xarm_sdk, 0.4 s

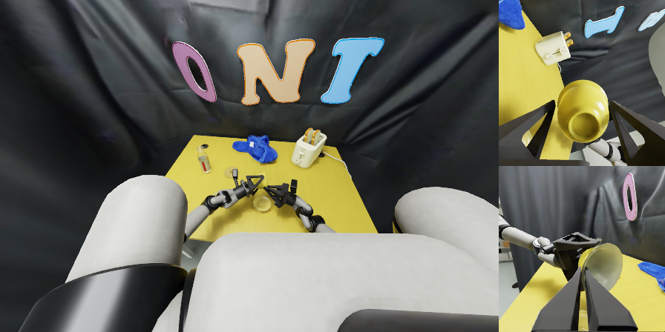R 431 -14 161, 32 91 25, 94 -33 0, 6. L 472 9 161, 47 -87 16, -34 0 94, 89. Base. Camera 62 61 679, 70 0 -72, 1 -100 0
right.set_servo_cartesian([431.3, -13.6, 160.9, 0.7, -75.4, -110.1])
right.set_gripper_position(54)
left.set_servo_cartesian([471.5, 8.6, 161.1, 80.1, -17.2, 31.4])
left.set_gripper_position(845)
base.move(0.0, 0.0, 0.0)

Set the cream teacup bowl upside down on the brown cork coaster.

right.set_servo_cartesian([431.5, -13.6, 160.5, 0.6, -75.4, -110.0])
right.set_gripper_position(0)
left.set_servo_cartesian([471.3, 8.2, 161.2, 80.0, -17.2, 31.5])
left.set_gripper_position(452)
